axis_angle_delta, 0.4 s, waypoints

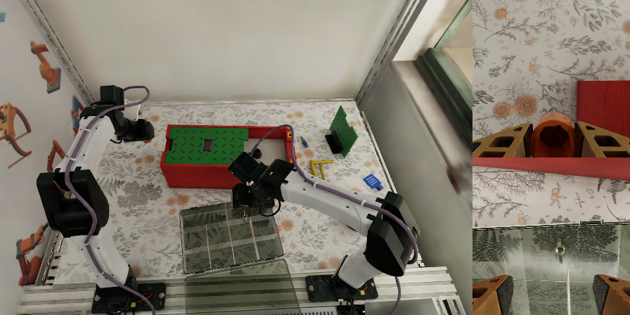R 234 -44 115, 22 18 -96, 5 -98 -18, 59. L 475 289 146, 44 -20 -87, -4 -98 20, 31. Camera -102 16 879, 54 -3 -84, -5 -100 1

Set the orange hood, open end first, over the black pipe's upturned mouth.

right position: 1.0 0.5 3.0; rotation: 0.87 -0.38 -0.32 16.9; gripper: 6.0
left position: -3.2 -3.9 6.0; rotation: -0.87 0.32 0.38 13.2; gripper: 0.0
